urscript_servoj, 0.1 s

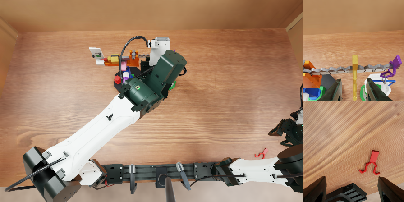R joints -61 100 73 -74 -1 -22, 127 -479 102, -6 18 -98, -65 -75 -10, 56. L joints -47 92 82 -29 -36 -25, 382 2 292, 86 -4 -51, -5 -100 0, 27. Camera 61 25 785, 32 0 -95, -2 -100 -1
servoj([-1.0637, 1.7435, 1.2697, -1.2932, -0.0254, -0.3767]) # right
rq_move(104) # right
servoj([-0.8141, 1.5982, 1.4299, -0.5057, -0.6229, -0.4305]) # left
rq_move(181) # left

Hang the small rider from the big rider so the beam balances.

servoj([-1.1357, 1.8337, 1.2640, -1.2449, 0.0846, -0.3360]) # right
rq_move(101) # right
rq_move(180) # left
